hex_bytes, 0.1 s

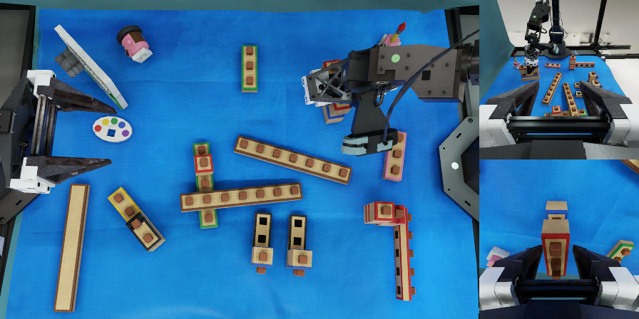R 186 705 302, -5 97 26, -98 0 -18, 47. L -173 512 154, 100 5 -2, -2 0 -100, 63. Camera 770, 1 97 23, 100 -1 0

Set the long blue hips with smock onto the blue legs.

8147F88168168078003F1800800800800800800000
